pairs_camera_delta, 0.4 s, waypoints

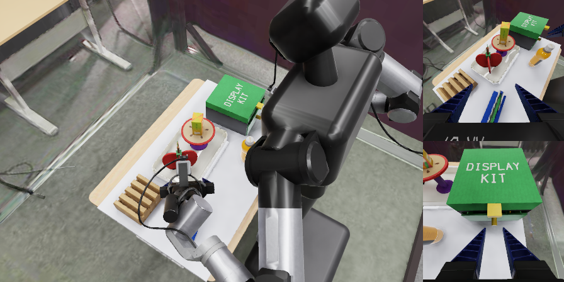R 236 -119 1384, -62 10 77, 47 -74 48, 40. L -81 133 1075, -8 -29 95, 100 -8 6, 103. Camera 1182, 0 -55 -84

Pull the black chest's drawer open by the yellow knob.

R: position x=-4 y=+9 z=+15 rotation rx=-0.1 ry=+0.1 rz=+0.1 grip=-1 | L: position x=+9 y=+4 z=-3 rotation rx=-0.2 ry=+1.6 rz=+2.3
